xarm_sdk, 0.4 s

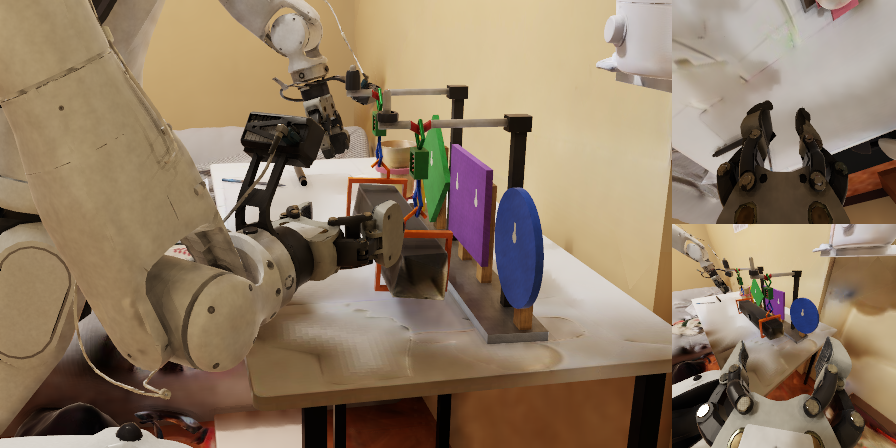R 313 -346 215, 63 77 7, 77 -63 2, 100. L 374 506 101, 28 -14 -95, -45 -89 0, 30. Camera 215 -1115 445, 10 95 -29, 99 -10 0
right.set_servo_cartesian([312.9, -345.5, 214.9, 13.0, -85.6, -142.2])
right.set_gripper_position(706)
left.set_servo_cartesian([374.0, 506.3, 101.1, -179.9, -18.2, -27.1])
left.set_gripper_position(211)

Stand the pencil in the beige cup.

right.set_servo_cartesian([313.1, -345.8, 215.0, 13.1, -85.6, -142.3])
right.set_gripper_position(705)
left.set_servo_cartesian([252.4, 630.3, 66.4, -180.1, 0.0, -22.9])
left.set_gripper_position(206)
